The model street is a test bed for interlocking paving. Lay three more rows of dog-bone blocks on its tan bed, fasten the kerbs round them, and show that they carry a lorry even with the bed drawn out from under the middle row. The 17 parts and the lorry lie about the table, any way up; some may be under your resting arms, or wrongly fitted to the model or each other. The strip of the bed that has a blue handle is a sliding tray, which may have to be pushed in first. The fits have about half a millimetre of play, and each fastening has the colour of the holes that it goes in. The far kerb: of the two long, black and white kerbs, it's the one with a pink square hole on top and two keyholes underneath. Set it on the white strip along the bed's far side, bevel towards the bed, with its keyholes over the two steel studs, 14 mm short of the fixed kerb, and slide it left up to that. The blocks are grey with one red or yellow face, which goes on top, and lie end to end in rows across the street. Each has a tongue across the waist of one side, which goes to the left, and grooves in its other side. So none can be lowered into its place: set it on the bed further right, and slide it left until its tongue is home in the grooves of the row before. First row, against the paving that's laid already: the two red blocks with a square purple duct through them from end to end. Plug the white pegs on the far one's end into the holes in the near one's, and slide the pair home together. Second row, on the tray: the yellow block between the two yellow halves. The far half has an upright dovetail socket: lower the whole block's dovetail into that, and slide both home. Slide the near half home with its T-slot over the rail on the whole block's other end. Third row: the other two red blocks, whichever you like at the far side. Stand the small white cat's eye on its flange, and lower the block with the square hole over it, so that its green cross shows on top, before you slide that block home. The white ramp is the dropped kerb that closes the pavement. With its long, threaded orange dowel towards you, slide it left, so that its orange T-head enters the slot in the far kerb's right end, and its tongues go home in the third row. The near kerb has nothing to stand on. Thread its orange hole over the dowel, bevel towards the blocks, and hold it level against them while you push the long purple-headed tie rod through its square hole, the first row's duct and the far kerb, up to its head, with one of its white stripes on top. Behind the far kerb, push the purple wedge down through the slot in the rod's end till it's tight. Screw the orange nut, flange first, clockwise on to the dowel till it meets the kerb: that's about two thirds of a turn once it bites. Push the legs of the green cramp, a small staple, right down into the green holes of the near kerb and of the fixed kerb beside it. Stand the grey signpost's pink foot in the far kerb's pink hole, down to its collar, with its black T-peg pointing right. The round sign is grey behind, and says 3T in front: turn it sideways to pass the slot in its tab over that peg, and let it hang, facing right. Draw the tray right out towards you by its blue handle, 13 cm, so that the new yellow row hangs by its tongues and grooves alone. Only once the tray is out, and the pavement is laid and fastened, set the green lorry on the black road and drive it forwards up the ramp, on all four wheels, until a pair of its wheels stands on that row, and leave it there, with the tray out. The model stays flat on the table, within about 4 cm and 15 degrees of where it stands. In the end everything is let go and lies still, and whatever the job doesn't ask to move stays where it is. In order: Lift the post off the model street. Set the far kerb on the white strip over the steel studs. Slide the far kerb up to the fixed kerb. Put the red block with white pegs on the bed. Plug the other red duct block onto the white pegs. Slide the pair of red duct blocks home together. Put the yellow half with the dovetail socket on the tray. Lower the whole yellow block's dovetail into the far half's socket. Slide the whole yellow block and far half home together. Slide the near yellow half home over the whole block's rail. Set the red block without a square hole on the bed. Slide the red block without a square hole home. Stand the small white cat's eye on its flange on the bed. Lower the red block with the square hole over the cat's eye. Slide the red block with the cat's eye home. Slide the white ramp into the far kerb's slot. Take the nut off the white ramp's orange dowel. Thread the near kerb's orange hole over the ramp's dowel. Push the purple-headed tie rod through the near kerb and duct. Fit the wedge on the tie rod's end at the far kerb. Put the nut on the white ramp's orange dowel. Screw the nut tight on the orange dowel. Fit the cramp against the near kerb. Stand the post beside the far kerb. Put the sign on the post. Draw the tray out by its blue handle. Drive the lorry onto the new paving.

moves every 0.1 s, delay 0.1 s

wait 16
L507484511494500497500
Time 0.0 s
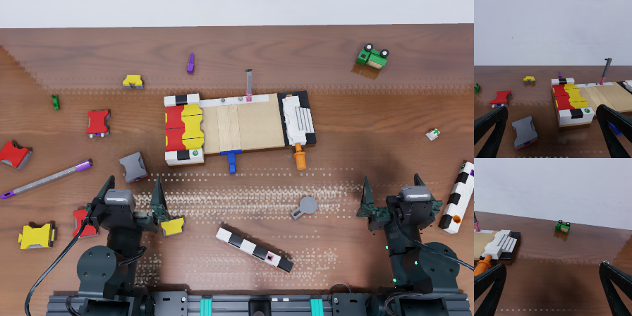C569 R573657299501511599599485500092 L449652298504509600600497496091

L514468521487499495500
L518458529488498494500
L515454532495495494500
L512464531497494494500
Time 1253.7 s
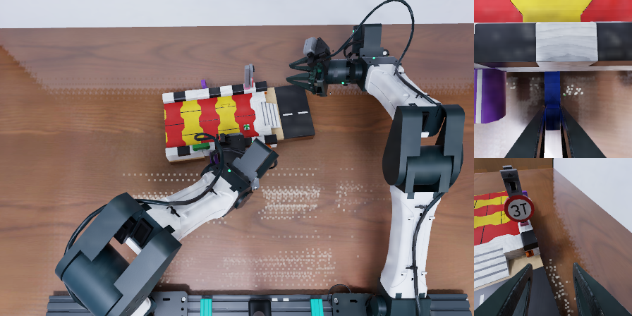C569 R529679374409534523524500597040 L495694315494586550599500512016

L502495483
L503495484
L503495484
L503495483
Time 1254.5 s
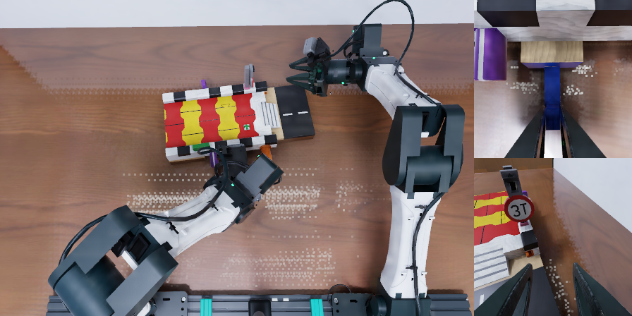C569 R529679374409534523524500597040 L496694309494586551599500512016

L503495485
L502495488
L502495491
L502495492
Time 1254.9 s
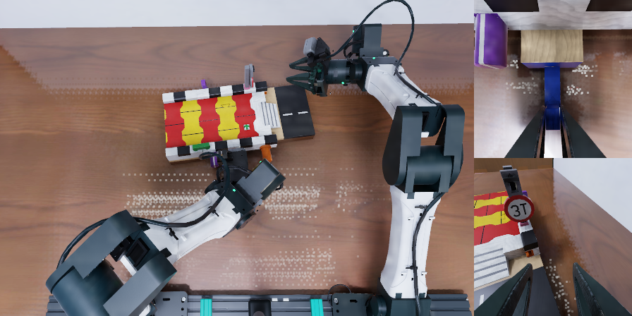C569 R529679374409534523524500597040 L496694307494586550599500512016

L502495492
L502495492
L502495492
L502495493
L501495495
L501495499
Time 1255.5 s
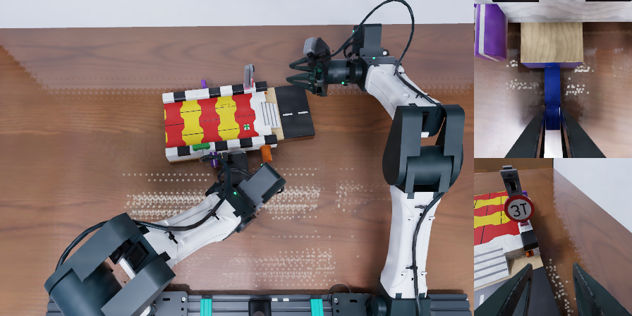C569 R529679374409534523524500597040 L496694305494586550599500512016

L501495499
L501495500
L501495500
L501495500
L501495500
L501495500
L501495500
L501495501
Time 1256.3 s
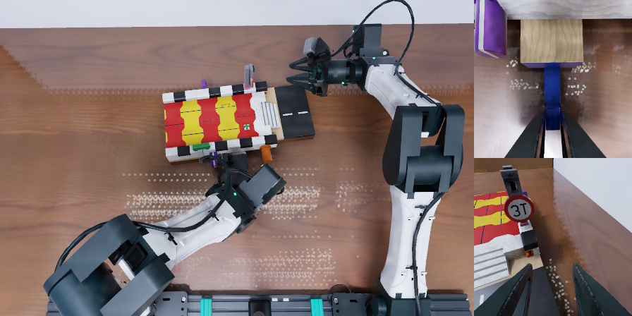C569 R529679374409534523524500597040 L496694305494587550599500512016

L500495502
L500495503
L500495503
L500495504
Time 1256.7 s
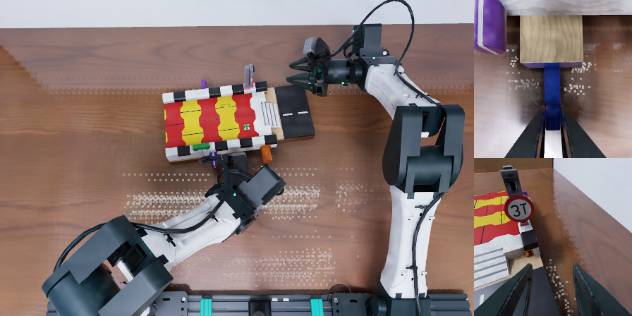C569 R529679374409534523524500597040 L496694304495587549599499512016

L500495504
L501495497
L502495491
L502495486
L502496486
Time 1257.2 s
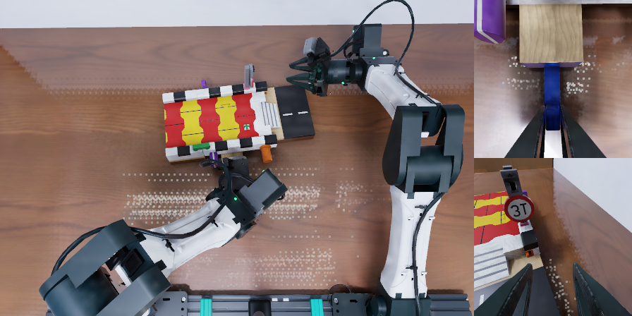C569 R529679374409534523524500597040 L497694301495588548599499511016

L502496487
L501495487503498500500
L501496487503498501500
L502495489503498500500
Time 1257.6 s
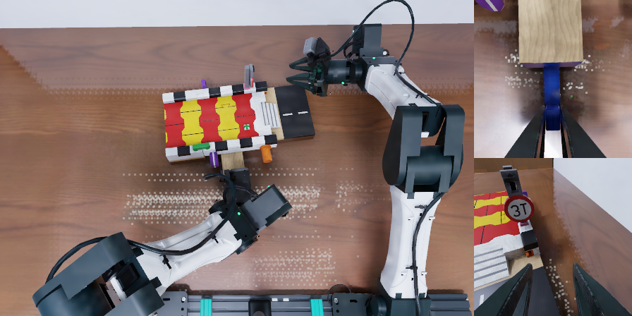C569 R529679374409534523524500597040 L497694294495588547599499511016

L501495494503498500500
L501495496504498500500
L501495497504498500500
L501495499504498500500
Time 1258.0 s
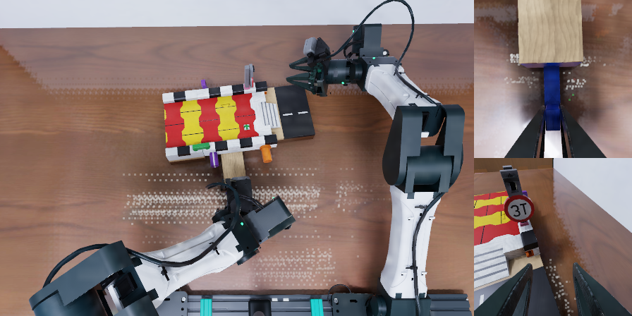C569 R529679374409534523524500597040 L498694289495588547599500511016

L501495500504498500500
L501495499504498500500
L501495498504499500500
L501495498504498500500
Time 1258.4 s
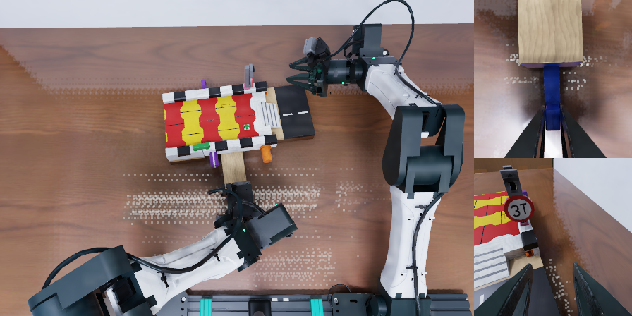C569 R529679374409534523524500597040 L498694287495588547599500511016

L501496499504499500500
L502497500
L502498501
L502498501
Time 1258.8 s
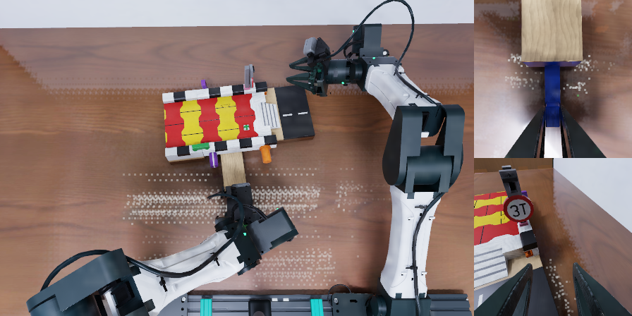C569 R529679374409534523524500597040 L498693287494587549599500512016

L502498501
L502498501
L502498501
L502498501
L502498501
L502498501
L502498501
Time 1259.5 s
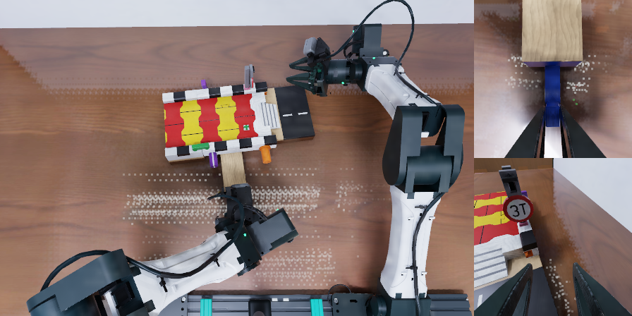C569 R529679374409534523524500597040 L498693287494587549599500512016

L502498501
L502498501
hold
L500503502
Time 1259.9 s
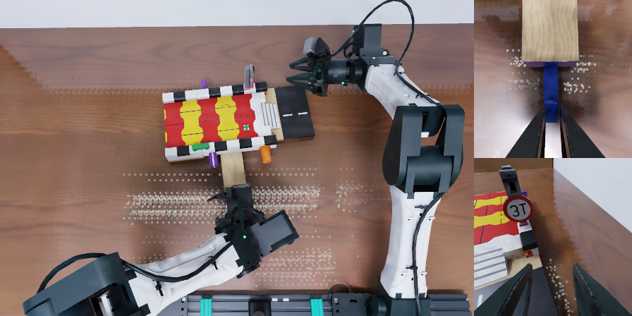C569 R529679374409534523524500597040 L498692286495586551599499512015

L500503501
L500503501
L500502501499500500525
L500501501500500500525
L500501500500500500512
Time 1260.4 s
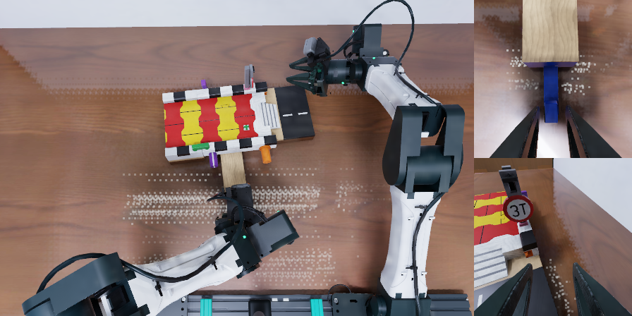C569 R529679374409534523524500597040 L498692286495586551599499512033

hold
L500492495
L500483489
L503471489
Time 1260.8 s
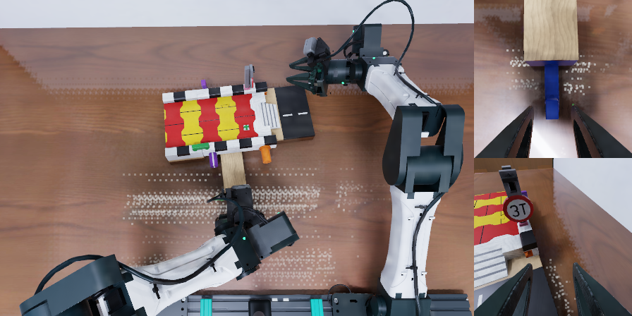C569 R529679374409534523524500597040 L497691285494586550599501511039

L508463493501499497500
L509459496501498496500
L507458497501498497500
L506458498501499497500
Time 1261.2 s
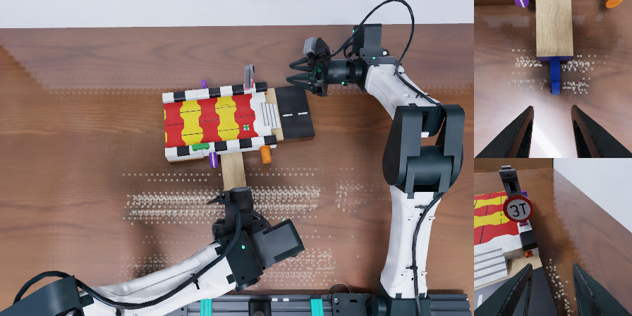C569 R529679374409534523524500597040 L497679281493586550599501511039

L507457498501499497500
L507472500501499497500
L507486502
L503498501
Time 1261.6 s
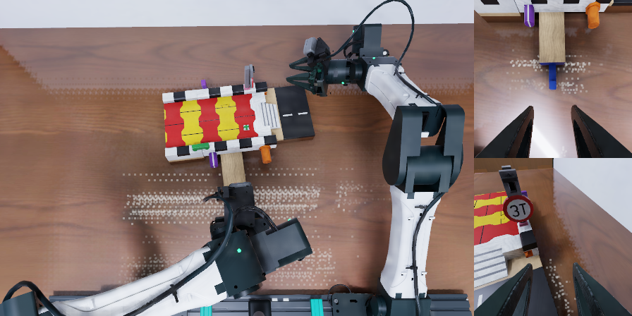C569 R529679374409534523524500597040 L498666280495586551599499511039

L502500501
L502500501
L502500501
L502500501
L502500501
L502500501
L502500501
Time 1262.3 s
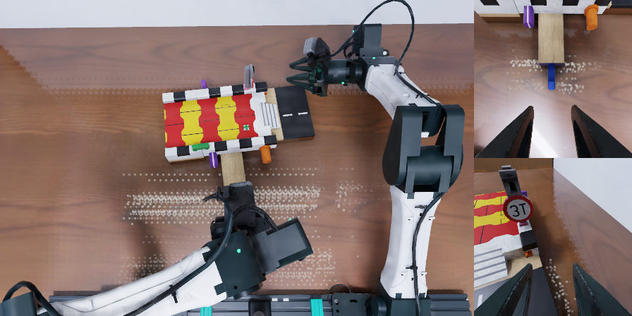C569 R529679374409534523524500597040 L499666280496586552599498512039

L501502501
L501502500
L500503500
L500503500
R504504505497506496540 L500503500
